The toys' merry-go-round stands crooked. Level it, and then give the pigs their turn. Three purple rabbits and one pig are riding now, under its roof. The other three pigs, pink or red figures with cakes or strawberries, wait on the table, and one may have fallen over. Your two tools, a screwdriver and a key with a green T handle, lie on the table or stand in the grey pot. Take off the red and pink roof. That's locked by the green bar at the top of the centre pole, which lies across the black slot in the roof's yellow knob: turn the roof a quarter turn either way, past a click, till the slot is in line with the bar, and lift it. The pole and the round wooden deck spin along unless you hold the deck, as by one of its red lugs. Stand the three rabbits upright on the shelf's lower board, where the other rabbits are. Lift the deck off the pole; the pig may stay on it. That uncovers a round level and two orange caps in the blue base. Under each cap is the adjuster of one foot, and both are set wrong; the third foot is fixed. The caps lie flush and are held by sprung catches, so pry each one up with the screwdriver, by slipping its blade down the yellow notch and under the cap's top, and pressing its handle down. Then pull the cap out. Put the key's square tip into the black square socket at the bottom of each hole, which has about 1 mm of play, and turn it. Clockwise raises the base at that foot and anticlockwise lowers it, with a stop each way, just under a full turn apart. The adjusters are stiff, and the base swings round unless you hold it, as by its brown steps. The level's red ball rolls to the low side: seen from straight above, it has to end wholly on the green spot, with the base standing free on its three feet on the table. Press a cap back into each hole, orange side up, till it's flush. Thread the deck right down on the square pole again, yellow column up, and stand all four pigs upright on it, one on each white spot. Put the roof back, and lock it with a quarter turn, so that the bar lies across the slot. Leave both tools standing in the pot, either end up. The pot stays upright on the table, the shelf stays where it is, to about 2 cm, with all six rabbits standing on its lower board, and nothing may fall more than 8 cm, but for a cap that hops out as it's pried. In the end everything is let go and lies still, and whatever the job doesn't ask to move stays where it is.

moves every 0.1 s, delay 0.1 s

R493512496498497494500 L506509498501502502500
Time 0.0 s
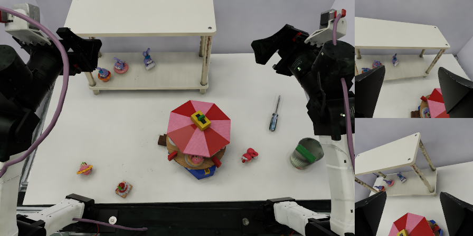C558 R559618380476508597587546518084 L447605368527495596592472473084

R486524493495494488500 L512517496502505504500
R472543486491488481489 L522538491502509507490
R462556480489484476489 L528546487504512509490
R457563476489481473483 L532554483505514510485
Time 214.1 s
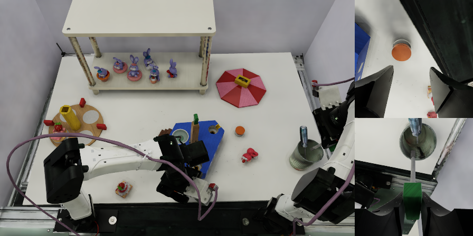C558 R610679342501598519596494527020 L496717319517597482451493413057

R501502505502501503490 L508506513507500500500
R501502506502501503490 L507508512507500500500
R500502506502501503490 L505508510506500500500
R500502505502501503490 L504505507505500500500
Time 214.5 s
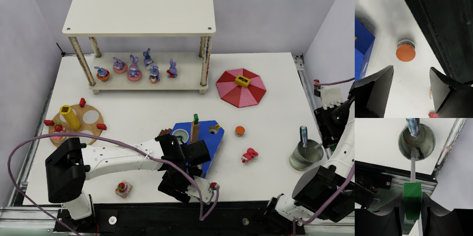C558 R611679342500598519596495526020 L497717321518597485451496413057

R501502505502501502490 L501503504503501500500
R501501504 L499502501
R501500504 L498502500
R501500503 L497502499
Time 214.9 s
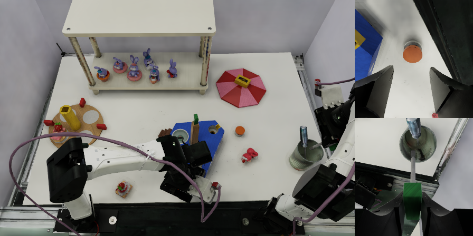C558 R611680343498598520597497526020 L499718323519598490451500413057

R501500502 L497502498
L497502498
L497502498
L497502498
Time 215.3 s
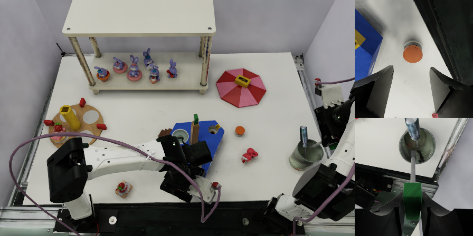C558 R611680343498598521597496526020 L499718323518598490451500413057

L497502498
L498501498
L498501499
hold
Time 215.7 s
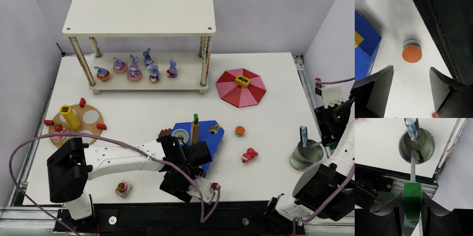C558 R611679343498598521597496526020 L498718323518598489451500413057

hold
R503508505502500499490 L503508499500500499500
R506515510504500497490 L507516500500499498500
R505532512504500497490 L507521500
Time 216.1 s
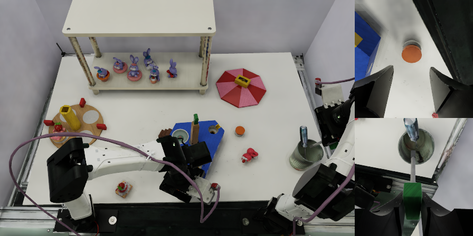C558 R612681345499598522597495526020 L498720323517598489451499413057

R503544512504501497490 L508521500
R500550509503501498490 L506517500500500498500
R499551508503501498490 L505514500500500499500
R498542507502500498490 L505509500
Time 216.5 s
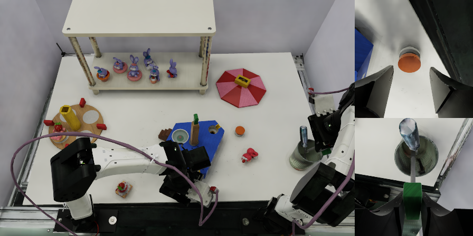C558 R611696345498598521597497525020 L497726323516598489451498413057

R497535506 L505505500
R497524503501500498490 L505502500
R496519500500500499490 L505500500
R497511498 L505500500
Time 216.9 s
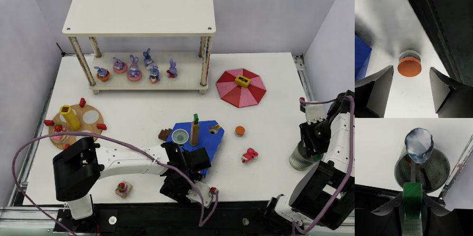C558 R610706346497598521597497526020 L497727323516598489451498413057

R498507498 L504500499
R498504498 L503500499500499499467
R498503498 L502500500500499499467
R497503497 L501500500499499499476
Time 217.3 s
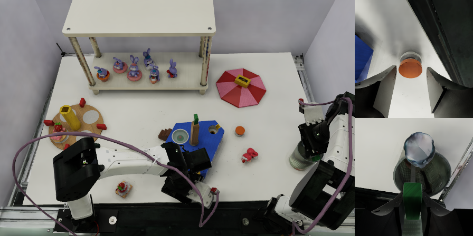C558 R610707346498598521597497526020 L498727322517598489450499413041

R497503496 L501500500499499500489
R497503496 L500500500499499500489
R499501497 L500500500500499500489
hold
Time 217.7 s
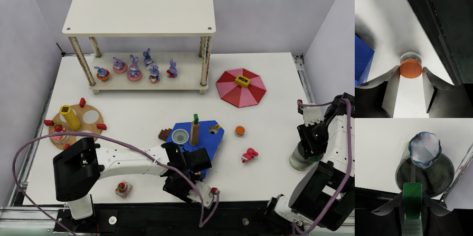C558 R609707345498598521597497526020 L499727322517598489450499413035

hold
R500500500500500500520 L496493499499499502490
R500500500500500500520 L492486497499500503490
R497487492498500501520 L490477496498500504490
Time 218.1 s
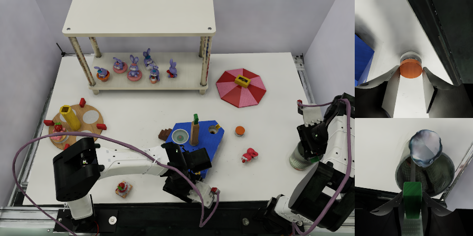C558 R610707345498598521597496525037 L498727322517598489451498413035

R494474484495500503500 L490468496498500504490
R494462484496503502500 L493451498499499503490
R496455488498505501500 L494439498500498502490
R487468498498512500505 L497434501501490500490
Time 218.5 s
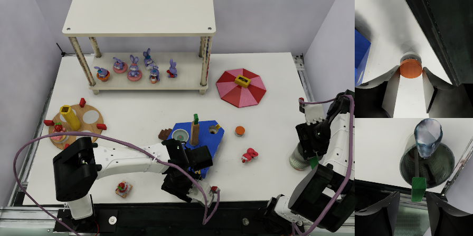C558 R609699344499598520597496524041 L497720322513598487452494413035

R477482506497519501505 L499434505501483499490
R455499521495524503508 L510445517502476497490
R441507533494528504505 L523455529504471496490
R438519547493530505508 L531473540504469496490
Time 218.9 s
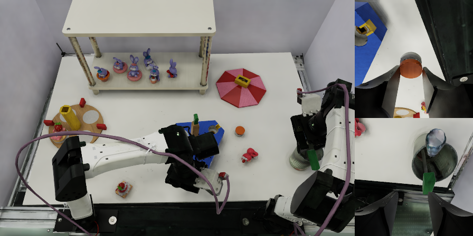C558 R597696348500599517599498512049 L503702324520597490467497405035

R441528557493532504505 L535490545504470497490
R448537562494533503506 L529497540504474497490
R452540564495531502500 L526493537505478496490
R456538558496528501500 L520494528506485494490
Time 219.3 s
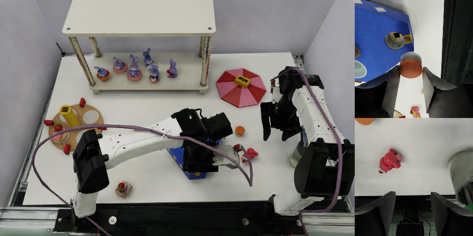C558 R578708363498600506599503489056 L513703334523597496493497400035

R459534554496525501500 L517497523506491494490
R466528544497520500500 L506505515505495497490
R471524537498517500500 L501510511504497499490
R480518525498511500500 L498509509504498501490
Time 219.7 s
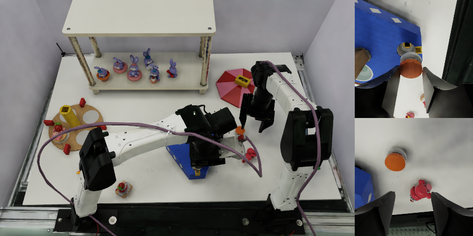C558 R567719378498600501596502471056 L517704336527596499499499400035

R487513518499508500500 L497504509504498501490
R493507511499504500500 L500498510504499499490
R497504507 L500497510504499499490
R499501505 L500497509504499499490
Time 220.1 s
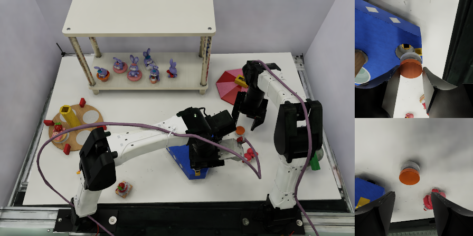C558 R564722381498600501594502466056 L516706336526597499500499400035

R499501505 L499497509504499499490
R499501504 L499497508504499499490
R499502504 L499497506503499500490
R500502502 L499497504
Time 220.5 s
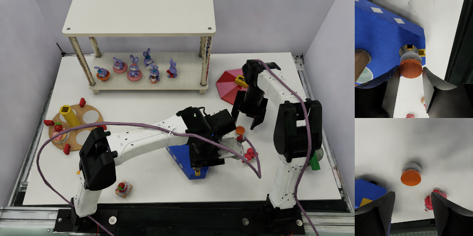C558 R563722382498600501594502465056 L516706338526597501501501400035

L499497501
L500497500
R500499498 L500497500
R501499498 L500497500
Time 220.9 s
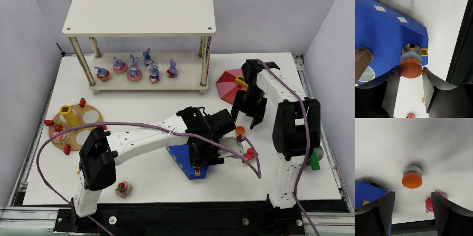C558 R563722382498600501594502465056 L516706339525597503501502400035

R500500498 L500497499
L500497499
L500497500
L500497499
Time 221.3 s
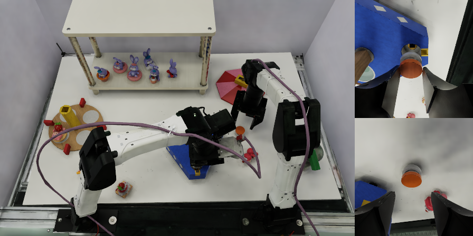C558 R563722382498600500594502465056 L516706339525597503501502400035

L500497499
L500497499
L500497500
L500497500
L500497499
L500497499
L500497500
L500497500
L500497500
L501497500
R498508502501501500500 L502501500
R496515505503501500500 L504505501499501500490
R496520504 L504506501
R498523501501500500500 L504506501
R500521500 L503506500
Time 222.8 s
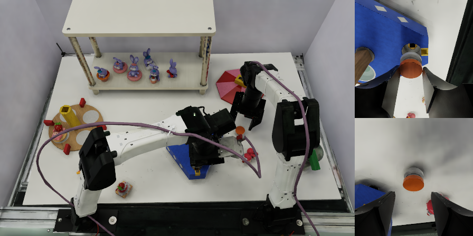C558 R562726382498600501594502465056 L516706339526597503501503400035

R501519499499501500500 L503507500
R501515499 L503507500
R501511500 L503507500
R501508500 L502507500
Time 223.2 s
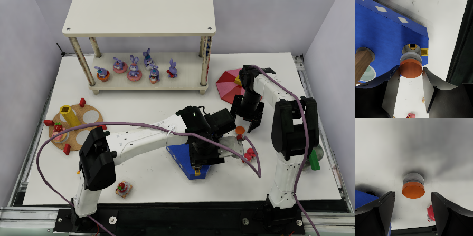C558 R562729382498600501594502465056 L516705339526596503501502400035

R501506500 L502507500
R501506499 L502507501
R501504500 L502507501
R501502500500500500468 L502506501
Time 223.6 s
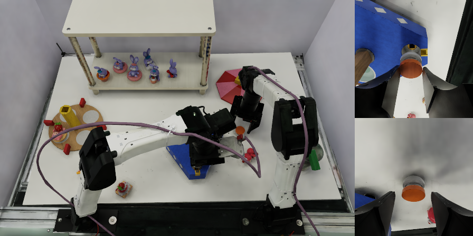C558 R562730382498600500594502465056 L517706339526597502500502400035

R501500500500500500468 L501504501
R501499500500500500477
R501499500500500500490
R501499500500500500490
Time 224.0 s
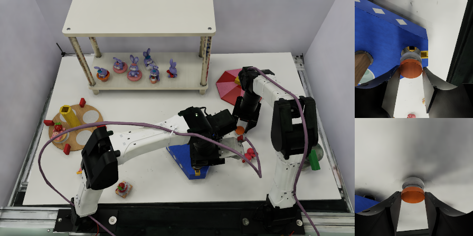C558 R562731382498600500594502465035 L517707339525597501500501400035

R500499500500500500490
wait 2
R501491496498500500490
R502484493497500500490
R502474491496500499490
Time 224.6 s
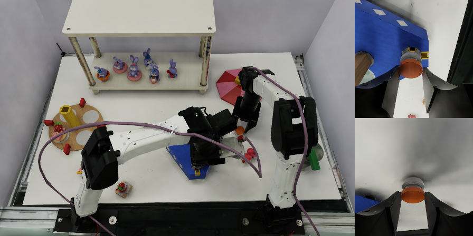C558 R562730381499600499594501465035 L517707339526597501500501400035

R501466492497500499490
R500452495
R500442496499501500490
R494437496502504500490
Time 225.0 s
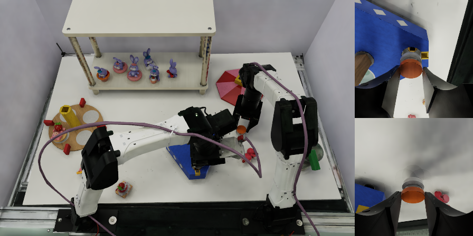C558 R563722380499600495594499465035 L517707339526597501500501400035

R488437496505507501490
R471446493506510502490
R455453492507512503490
R443465493508512503490
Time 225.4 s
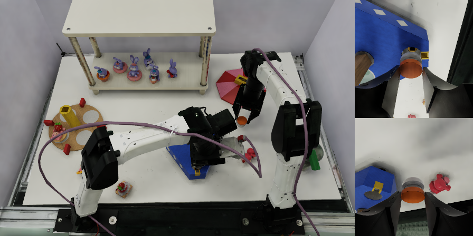C558 R557709381499600500591501458035 L517707339526597501500501400035

R439474492507513503490
R447481493507511502490
R456483496508510502490
R471490500508507502490
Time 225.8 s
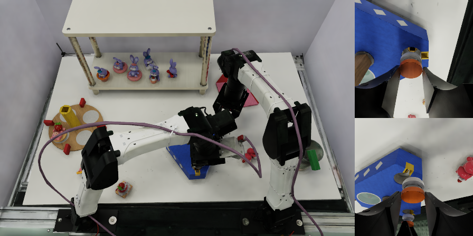C558 R539707378498600502588503452035 L517707339526597501500501400035

R482497504508504502490
R493502503506503501490
R499505499504501500490
R499499499504500500490
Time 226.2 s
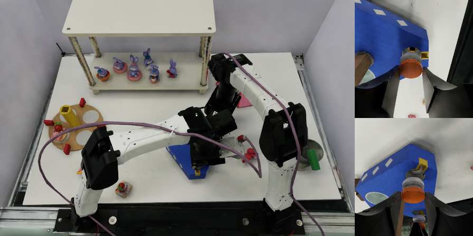C558 R536710377497600503586504449035 L517707339526597501500501400035

R499493501505500500490
R498488503506500501490
R498488502506500501490
R498488502505500501490
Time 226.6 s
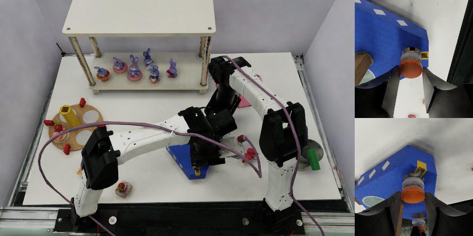C558 R536711377497600503586504449035 L517708339525597501500501400035

R499488501505500500490
R499488501505499500490
R499491501504499500490
R500496501
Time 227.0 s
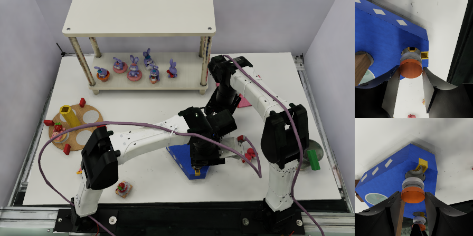C558 R535708377497600507586507449035 L517708339525597501500501400035

hold
R501503501
R501503500
R501503500
